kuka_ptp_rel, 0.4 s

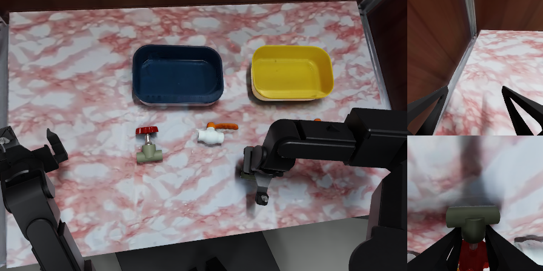R joints -35 52 67 -119 1 85 37, 333 -236 18, 0 0 -100, 52 86 0, 36. L joints 9 -10 0 105 3 -1 -59, 599 257 117, 82 6 -57, -1 -99 -12, 99. Torso joints 80. Base. Camera 349 12 791, 15 -19 -97, -41 -90 12

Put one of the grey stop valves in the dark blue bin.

R: PTP_REL {A1 -1.58, A2 1.24, A3 -0.55, A4 -0.18, A5 -12.43, A6 0.80, A7 9.36}
R: GRIP(0.0)
L: GRIP(98.9)
